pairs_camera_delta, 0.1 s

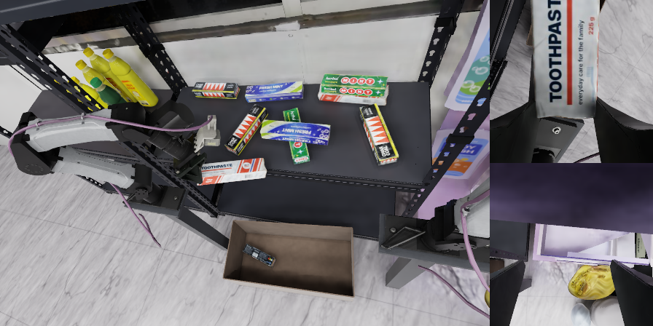R 653 -13 388, 37 -47 80, 92 4 -39, 87. L -131 29 799, 64 48 60, 16 69 -71, 50. Camera 732, -30 -48 -82

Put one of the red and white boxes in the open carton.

R: position x=+0 y=+0 z=+0 grip=+1 | L: position x=+23 y=+25 z=-14 rotation rx=-2.3 ry=+1.7 rz=+4.7 grip=-44
